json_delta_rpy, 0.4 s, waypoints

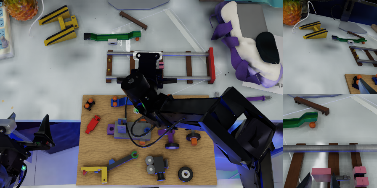R 418 -41 37, 89 -4 -45, -5 -100 1, 19. L 234 263 128, 96 -19 -19, -15 -96 22, 88. Camera -5 -2 855, 37 -2 -93, -4 -100 1

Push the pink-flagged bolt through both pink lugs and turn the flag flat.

{"right": {"position": {"x": 2.0, "y": 1.4, "z": 4.3}, "rotation": {"roll": 0.3, "pitch": -0.6, "yaw": 0.0}, "grip": 0.00}}
